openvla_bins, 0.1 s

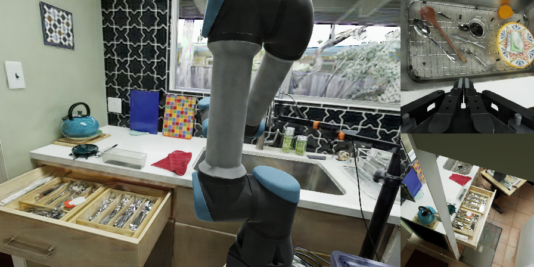R 111 112 950, 29 80 52, 93 -11 -35, 1. Camera 703, 7 -96 -27

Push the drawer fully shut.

106 131 125 129 127 131 0
